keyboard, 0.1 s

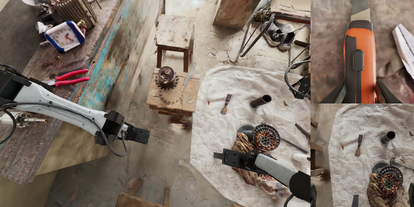R 483 476 184, 13 87 47, 97 -2 -23, 98. L -474 420 172, -52 82 23, 38 -2 93, 31. Camera 786, -10 95 31, 99 11 0

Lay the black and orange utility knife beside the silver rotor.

L> z21
